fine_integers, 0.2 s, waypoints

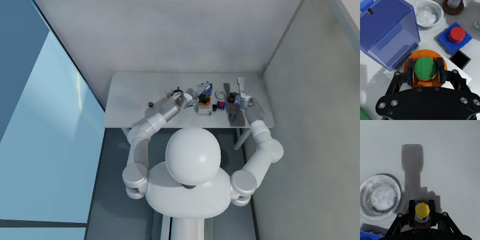R 719 -306 75, 74 8 -67, 11 -99 0, 19. L 639 -101 125, 56 -56 -61, -71 -71 0, 30. Camera -165 26 1303, 46 3 -89, 7 -100 0
71938,-30599,7514,-28268,-1502,-12550,1884,63900,-10090,12519,23567,-9820,11622,3012

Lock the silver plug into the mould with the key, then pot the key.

71932,-30581,7491,-28262,-1486,-12543,472,63849,-10116,12288,23621,-9802,11483,4186
